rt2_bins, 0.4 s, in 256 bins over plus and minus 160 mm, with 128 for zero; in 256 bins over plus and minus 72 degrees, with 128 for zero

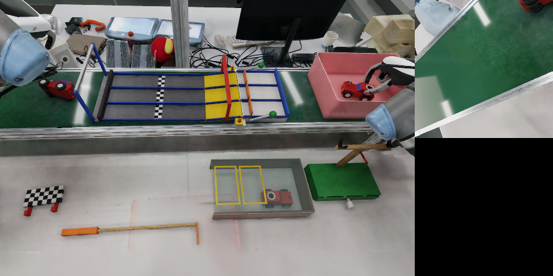R 725 -675 256, 24 40 -88, 92 -39 7, 37, tips -20 112 195, -18 164 196, -17 126 121, -38 126 106, -58 118 91. L 754 398 378, 6 21 -98, 96 -29 0, 72, tips 5 94 199, 0 178 200, 8 123 121, 30 123 107, 51 116 93. Camera 183 -26 823, 52 -8 -85, -7 -100 5

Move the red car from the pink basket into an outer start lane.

0 133 156 188 128 128 132 255 128 128 128 128 128 128 128 128 128 128 128 128 128 128 128 128 128 128 128 128 128 68 128 128 128 128 128 128 128 128 128 128 128 128 128 128 128
